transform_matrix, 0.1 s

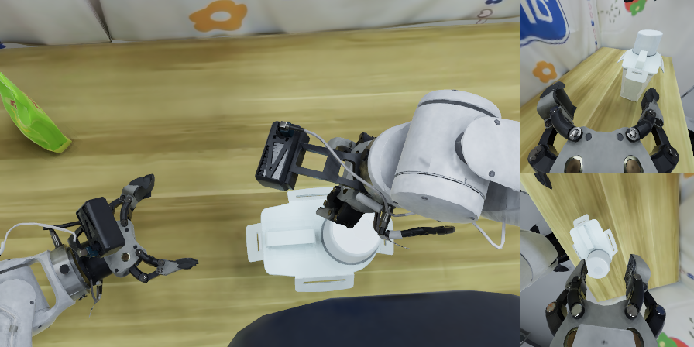R 333 -68 288, 12 30 -95, 93 -38 0, 70. L 327 139 179, 40 -91 -7, -92 -40 0, 120. Camera 186 35 1033, 22 -2 -97, -8 -100 0
right matrix: 0.357 0.926 0.121 0.333 0.875 -0.377 0.302 -0.068 0.326 -0.002 -0.945 0.288; gripper: 0.070
left matrix: 0.023 -0.916 0.401 0.327 -0.061 -0.401 -0.914 0.139 0.998 -0.003 -0.065 0.179; gripper: 0.120

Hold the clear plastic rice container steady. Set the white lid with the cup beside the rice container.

right matrix: 0.282 0.957 0.068 0.322 0.929 -0.290 0.232 -0.053 0.241 -0.002 -0.970 0.283; gripper: 0.065
left matrix: 0.010 -0.943 0.333 0.317 -0.042 -0.333 -0.942 0.119 0.999 -0.004 -0.043 0.160
